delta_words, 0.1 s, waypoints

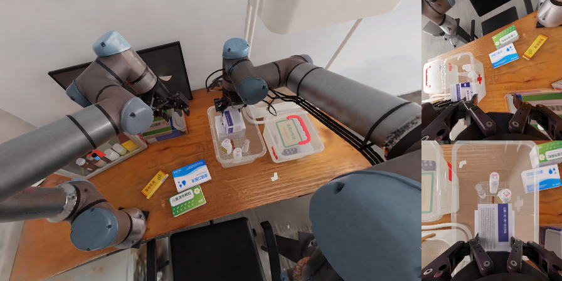R 53 609 446, -1 100 0, -99 -1 -17, 68. L -158 519 368, 34 94 -5, -94 34 -3, 87. Camera 755, -5 89 45, 100 6 0

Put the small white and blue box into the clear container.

R right 1 down 7 tipaway 0 close 40 L near 1 tipaway 0 open 1
